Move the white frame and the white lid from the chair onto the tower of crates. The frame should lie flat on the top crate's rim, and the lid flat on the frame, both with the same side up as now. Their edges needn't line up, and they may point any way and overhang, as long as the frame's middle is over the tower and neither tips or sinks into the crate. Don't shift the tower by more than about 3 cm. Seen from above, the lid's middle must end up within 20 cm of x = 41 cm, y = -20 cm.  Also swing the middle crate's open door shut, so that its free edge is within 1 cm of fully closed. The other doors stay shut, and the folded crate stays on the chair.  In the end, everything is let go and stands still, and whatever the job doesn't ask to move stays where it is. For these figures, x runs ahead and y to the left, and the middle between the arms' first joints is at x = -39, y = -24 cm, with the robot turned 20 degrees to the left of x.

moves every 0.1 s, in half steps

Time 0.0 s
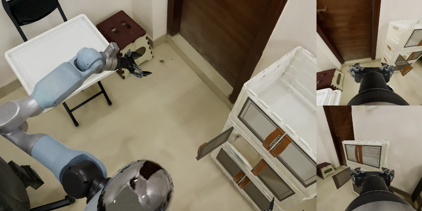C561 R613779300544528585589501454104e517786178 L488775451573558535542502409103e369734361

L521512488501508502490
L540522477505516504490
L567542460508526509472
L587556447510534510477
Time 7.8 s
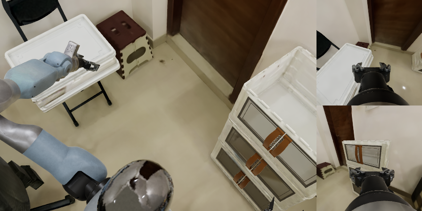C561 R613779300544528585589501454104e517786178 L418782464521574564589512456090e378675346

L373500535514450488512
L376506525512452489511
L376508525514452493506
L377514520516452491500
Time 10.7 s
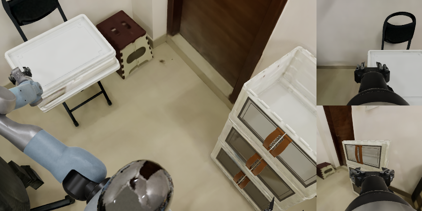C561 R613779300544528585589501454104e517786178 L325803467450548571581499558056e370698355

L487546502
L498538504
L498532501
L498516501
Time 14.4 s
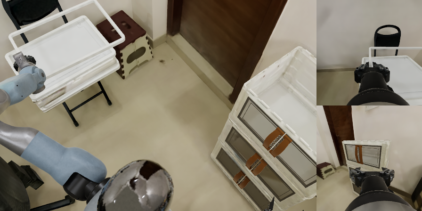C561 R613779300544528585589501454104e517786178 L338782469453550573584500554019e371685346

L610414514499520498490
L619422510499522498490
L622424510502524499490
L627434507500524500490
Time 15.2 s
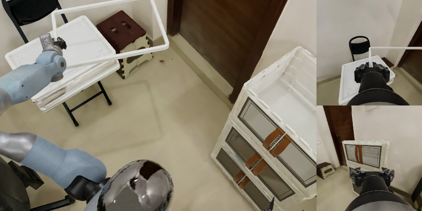C561 R613779300544528585589501454104e517786178 L387753473480550584597500523019e376671334

L636452500500526500490e517480496
L637458497500526500490
L638464492500526500490
L637464490502526499490
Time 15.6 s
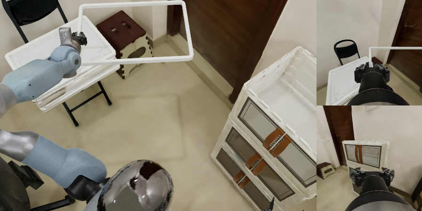C561 R613779300544528585589501454104e517786178 L418742472498550587600500503019e379668335

L638468489499526498490
L639472486499526498490
L641472485502524499490
L641478482500524500490
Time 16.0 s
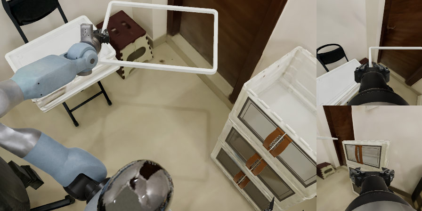C561 R613779300544528585589501454104e517786178 L446736469513550586599500485019e382668339

L643480481499526498490
L640482481499524498490
L638484482500524500490
L637484480500524500490
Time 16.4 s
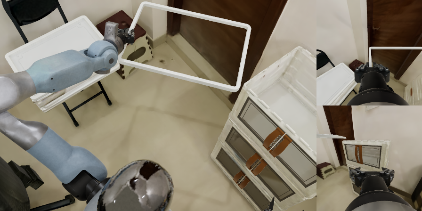C561 R613779300544528585589501454104e517786178 L475732465528550582595500468019e388667348

L638486477499522498490e539502553
L639486476499522498490e545502554
L638490475499522498490
L637492473500522500490
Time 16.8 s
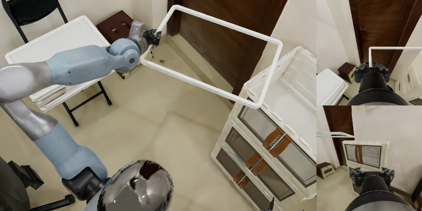C561 R613779300544528585589501454104e517786178 L503729459540550576588500453019e398665358

L639492472500522500490
L637494473499520498490e571496546
L637494473500520497490e571504546
L635498470499520498490
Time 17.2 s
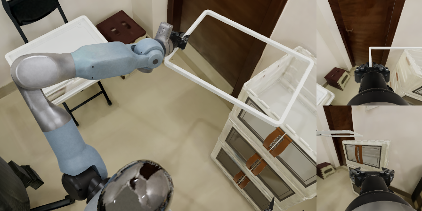C561 R613779300544528585589501454104e517786178 L531728453552550569580500440019e414663365

L636498468500518500490
L636498468500518500490
L635500467499518498490e582518538
L632502466499516498490e579526540
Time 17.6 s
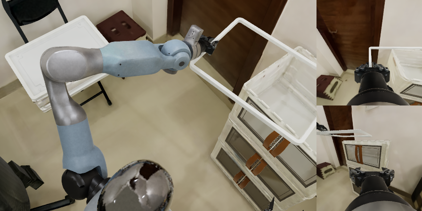C561 R613779300544528585589501454104e517786178 L559729445560551562571500430019e432663370

L631504465499516498490
L633508461499516498490
L633508464499514498490
L630514463499512498490e597538520
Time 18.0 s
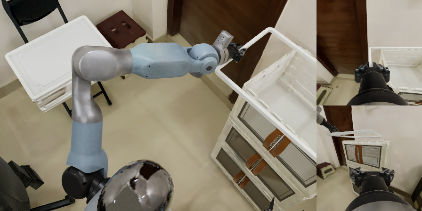C561 R613779300544528585589501454104e517786178 L583730437566551555564500423019e450666373

L630516463500512497490e594550523
L621528464499508498490
L615534466499506498490
L583540479e567556512
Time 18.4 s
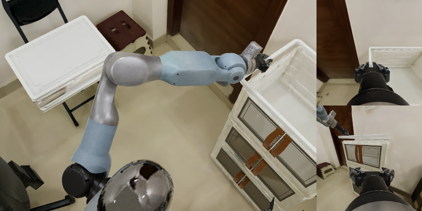C561 R613779300544528585589501454104e517786178 L611737428571550550558501418019e471676375

L553544492e540560523
L521542502
L507534503
L499516506
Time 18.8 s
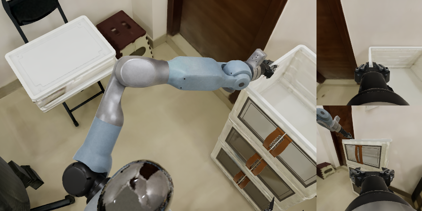C561 R613779300544528585589501454104e517786178 L616744427571550550558499418019e476683378

L498508504
L498504504
L496504505e496508508
L498504504e495508506
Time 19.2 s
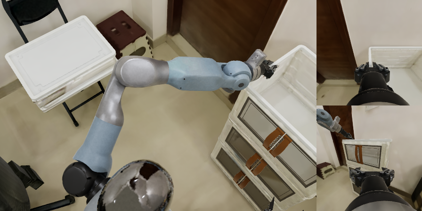C561 R613779300544528585589501454104e517786178 L616744427571549550558499418019e476684378

L497504502
L497504502
L497502502
L497502502
L497504502
L497504502
L497502502
L497502502
L497504502498500501528
L497504502498500501528
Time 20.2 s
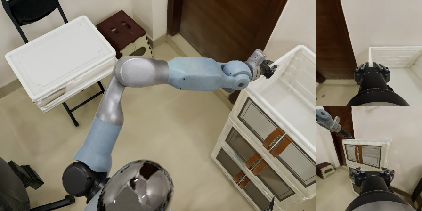C561 R613779300544528585589501454104e517786178 L616744427571550550558499418029e476684378

L498502501500500500524
L498500501500500500508
hold
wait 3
L490476500500500503500
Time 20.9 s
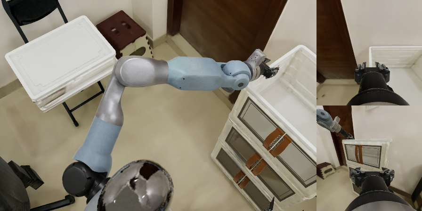C561 R613779300544528585589501454104e517786178 L615744427570551550558500418045e474683378

L480452499501502504500
L444436507504502509500
L408444511504500517500
L382470516508500521511e410462507
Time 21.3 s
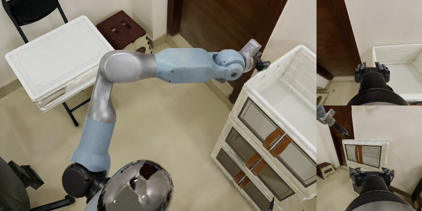C561 R613779300544528585589501454104e517786178 L601735429566556551557508418047e464676378

L373492517510502522511e404470506
L371516517508502521516
L371522517509500523510
L372530519508500521513
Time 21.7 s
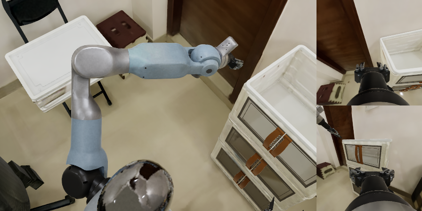C561 R613779300544528585589501454104e517786178 L574738434556563554554522419064e445671378

L373532520509500520509
L371536521506500520512e422476476
L374538519506502520509e428472470
L372536523506500520512
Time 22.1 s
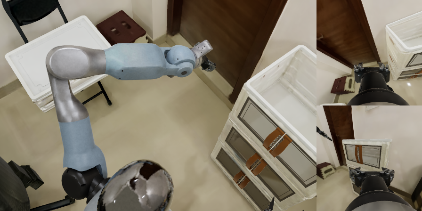C561 R613779300544528585589501454104e517786178 L548745439547567558550534420077e429668375

L370544523504498519508
L376544521504500519511e436488471
L376546521503500518507e443482464
L373542525505500518510
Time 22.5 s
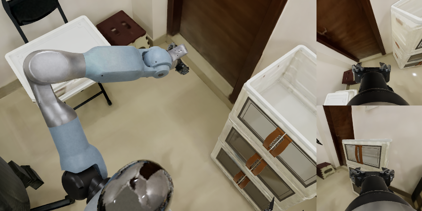C561 R613779300544528585589501454104e517786178 L522754444537571560544543421089e416667370

L372544523503500518507
L374548519501498516510e450492467
L376546521501498516507e464480459
L374546522503500518507
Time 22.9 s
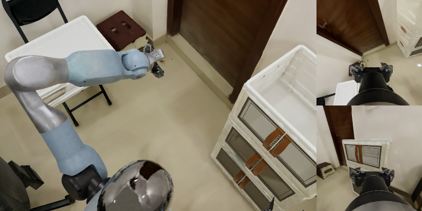C561 R613779300544528585589501454104e517786178 L496764449528574561538550422100e405666364

L375546524501498516500
L374548519500498517500e484480467
L374546519500500517500e504468463
L370546523500498517500
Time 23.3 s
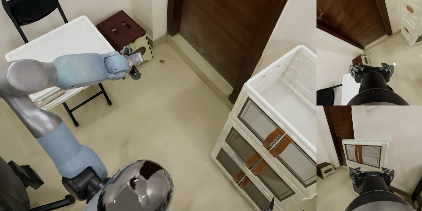C561 R613779300544528585589501454104e517786178 L471774453519576562531555422103e401664358

L370550520499498516500
L373548520499498516500e499492488
L371548521499498516500e505492494
L368548521500498517500
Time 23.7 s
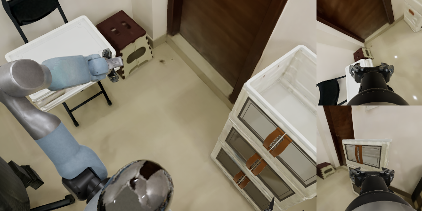C561 R613779300544528585589501454104e517786178 L445784457510578561524558422103e400663357

L369550518497498517500
L371552514497498517500
L371552517499498516500
L373556510496498515500
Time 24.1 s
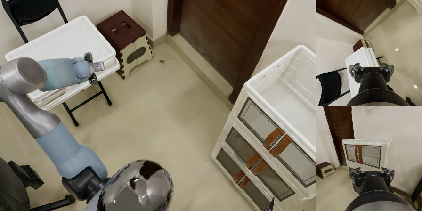C561 R613779300544528585589501454104e517786178 L420795460501580560517559421103e399666359

L372556511497498517500
L382552509498498514500
L392550507498498514500
L420538504500498510500
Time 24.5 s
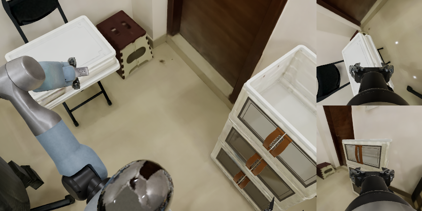C561 R613779300544528585589501454104e517786178 L398805461493581558512558420103e398671364

L445528502500498507500e486522512
L472514502
L491502504
L499494506
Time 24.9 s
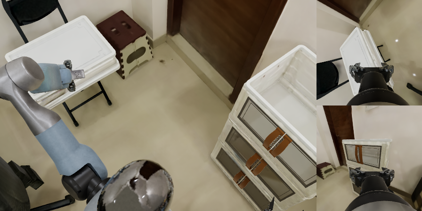C561 R613779300544528585589501454104e517786178 L393809461490581558511558420103e396675366

L499494506
L499496506
L501496504
L501496504
L501496504
L501496504
L500496503
L500496503
L500496503
L500498503
L500498503
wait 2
L489520508
L476544512
L470566509
L468570510499500498500
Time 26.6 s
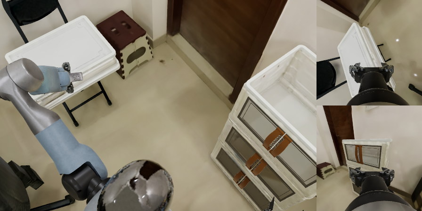C561 R613779300544528585589501454104e517786178 L389816463490581558511559420103e393680368

L481564504
L493554500
L511534485
L519518472
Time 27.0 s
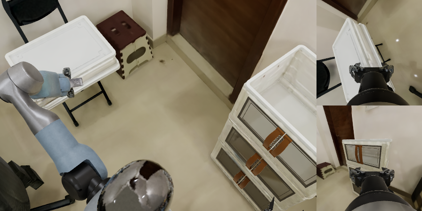C561 R613779300544528585589501454104e517786178 L388827462491581558511559420103e390688371

L529508461
L531506454
L538504447
L543508436
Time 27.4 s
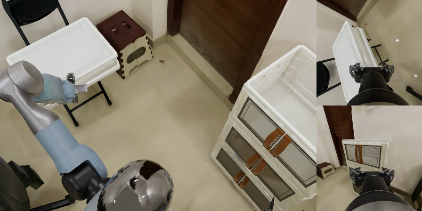C561 R613779300544528585589501454104e517786178 L393827454490580559511560421103e391685370

L543508436
L541508437
L530508452
L519508467
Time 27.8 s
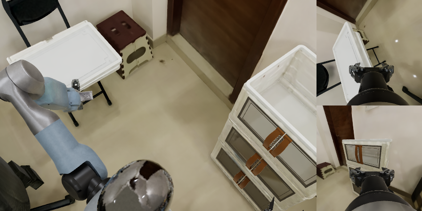C561 R613779300544528585589501454104e517786178 L400827446491580559511560421104e391683369

L501502484508500501494
L492500491517500503494
L482498495527500503486
L476492504535498505489
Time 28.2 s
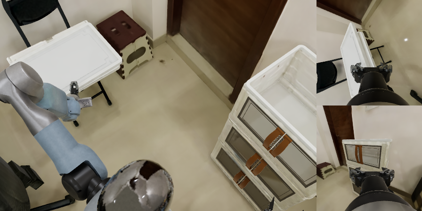C561 R613779300544528585589501454104e517786178 L397824447489568572509573432093e389688370

L471494501541498506481
L467490506546498507486
L466496500542498507482
L470496502536498506488
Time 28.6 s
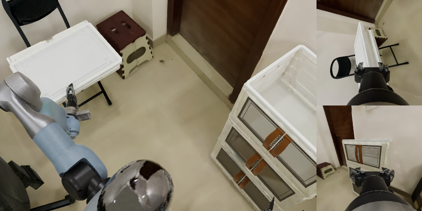C561 R613779300544528585589501454104e517786178 L391821449486541590506591460072e382703371

L475498503525498504489
L481500504518500505494
L490498502509500503500
L493504497
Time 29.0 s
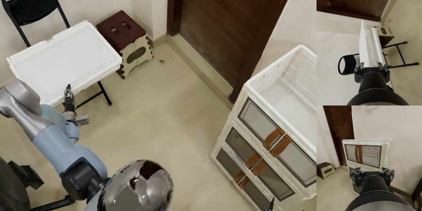C561 R613779300544528585589501454104e517786178 L389821449485530594504595470064e378711371

hold
hold
L499498498500500500460
L500496500500500500460
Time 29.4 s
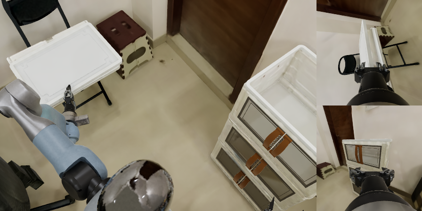C561 R613779300544528585589501454104e517786178 L388820449484530594504595470044e379711371

L500494500500500500460
L500494500500500500465
L500494500499500498476
L500490500500500500476
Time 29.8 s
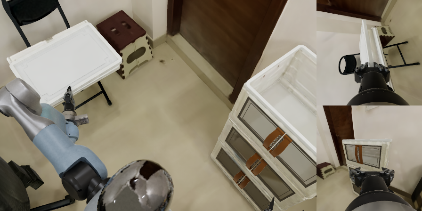C561 R613779300544528585589501454104e517786178 L388819449484530594504595470024e379709371

L502472503506500501476
L506454508510502500490
L509434516514504500490
L509422520518504502490
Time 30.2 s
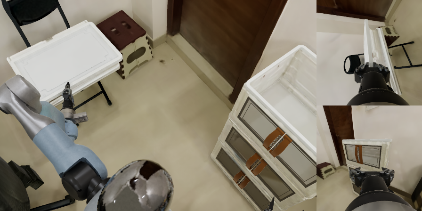C561 R613779300544528585589501454104e517786178 L388811451485524596503597476021e381706371

L512418521518504502480
L511422519518504502482
L509436516516502501484
L506446513513502501484
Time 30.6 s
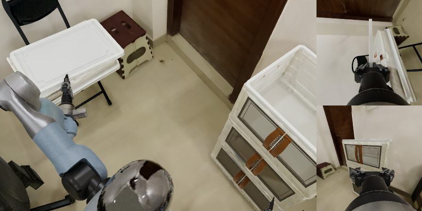C561 R613779300544528585589501454104e517786178 L390796454487512598501599488016e382700371

L505464511509502499484e493490490
L505482507e490498490
L502492503
L501490504
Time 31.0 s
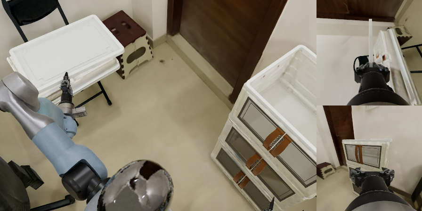C561 R613779300544528585589501454104e517786178 L390794454487510599502599490016e382699370

L502490503
L503490505
L503490505
L502490506
L502490506
L502490506
L502490506
L502490506
L503492505
L502492503
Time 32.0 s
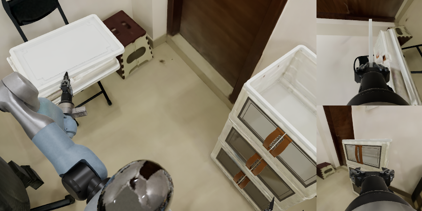C561 R613779300544528585589501454104e517786178 L391794455487510599502599490016e381699370

L501494502
L501496502
L501496502
L501496502
L501496502
L501496502
L501496502
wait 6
L506476508501502502490
